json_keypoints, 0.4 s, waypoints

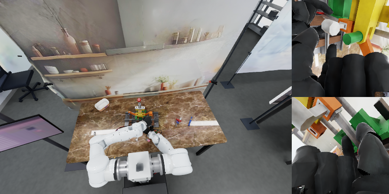R 481 -43 103, 99 -13 -4, -13 -99 -4, 19, tips 12 -129 205, 18 -157 188, -24 -127 100, -12 -128 91, 9 -120 81. L 420 -59 178, 32 24 -92, 68 -73 5, 28, tips -25 125 203, -14 156 194, -28 125 101, -16 123 93, 2 118 87. Camera -116 -40 1262, 62 -4 -79, -9 -100 -2
{"right": {"points": [362.3, -27.0, 107.8, 483.7, -23.2, 103.8, 478.6, -61.8, 102.3], "thumb": [12.1, -128.6, 204.8], "index": [17.7, -156.6, 188.0], "middle": [-24.2, -126.8, 99.8], "ring": [-12.4, -128.4, 91.3], "little": [8.7, -119.9, 81.5]}, "left": {"points": [381.5, -88.6, 288.3, 436.5, -77.1, 179.5, 403.4, -41.8, 177.3], "thumb": [-24.7, 125.1, 203.0], "index": [-13.8, 155.7, 194.2], "middle": [-28.3, 125.2, 100.5], "ring": [-16.3, 122.7, 92.8], "little": [2.3, 117.8, 86.5]}}

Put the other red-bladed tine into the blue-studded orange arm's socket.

{"right": {"points": [333.9, -26.2, 111.2, 455.5, -20.7, 106.7, 450.0, -62.4, 105.2], "thumb": [12.6, -128.9, 204.5], "index": [17.9, -156.0, 187.6]}, "left": {"points": [348.8, -41.5, 288.8, 403.0, -35.5, 179.1, 371.4, 3.5, 177.1], "thumb": [-24.5, 125.3, 202.9], "index": [-13.7, 155.5, 194.1]}}
